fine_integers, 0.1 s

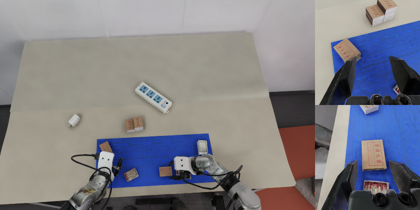R 256 -46 19, -5 77 -64, 100 6 -1, 49. L 298 177 70, 76 -17 -62, -22 -97 0, 50. Camera 60 19 1020, 44 -1 -90, 0 -100 1
25644,-4552,1869,-16457,-17359,-7585,4895,29825,17684,7002,27316,-3124,13160,4992

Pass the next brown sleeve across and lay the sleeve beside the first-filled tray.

25644,-4583,1868,-16467,-17347,-7581,4980,30076,19061,6527,28248,-422,13584,5032
